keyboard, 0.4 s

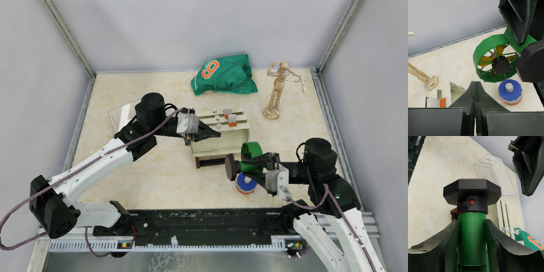R 100 660 271, -98 18 10, -3 -64 77, 32. L 20 624 363, 99 7 -9, -11 28 -95, 0. Camera 952, -3 87 50, 100 3 0

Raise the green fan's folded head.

R> a20 r32 s1 i9 q7 j1 x32 L> d1 r1
